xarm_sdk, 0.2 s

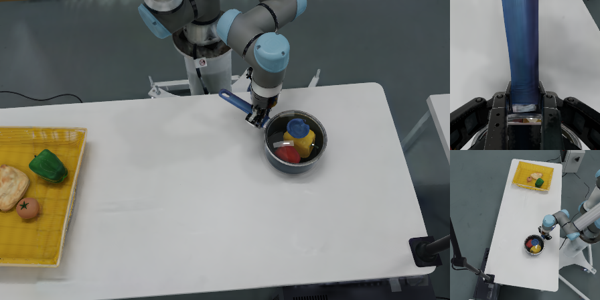R 301 350 74, 0 -1 -100, -98 18 0, 35. Camera 841 521 1020, -39 -21 -90, -44 90 -2
arm.set_servo_cartesian([301.4, 350.4, 74.3, 179.9, -0.5, -100.6])
arm.set_gripper_position(340)

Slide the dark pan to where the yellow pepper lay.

arm.set_servo_cartesian([281.3, 364.9, 77.1, 179.8, -0.2, -100.6])
arm.set_gripper_position(1)
